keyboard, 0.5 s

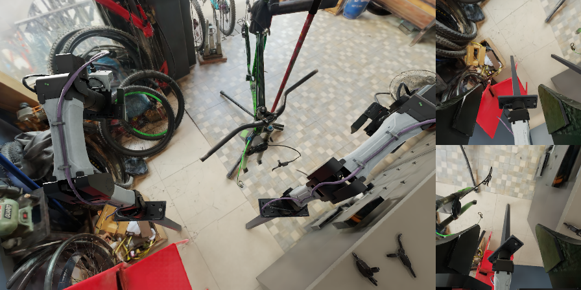R 529 591 332, 34 87 34, 70 1 -72, 87. L -367 584 406, 1 89 46, 100 -1 0, 87. Camera 1908, 1 89 46, 100 -1 0

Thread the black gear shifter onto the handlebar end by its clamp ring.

R> d45 f12 s52 e14
